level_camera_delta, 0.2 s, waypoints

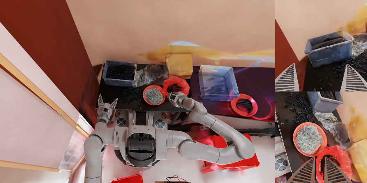R 248 1166 565, -22 79 57, 37 -48 80, 20. L -225 1181 558, 4 38 93, 95 28 -16, 119. Camera 1383, 0 89 46, 100 0 0

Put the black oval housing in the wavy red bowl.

R488509504496482492501 L500500500500500500499
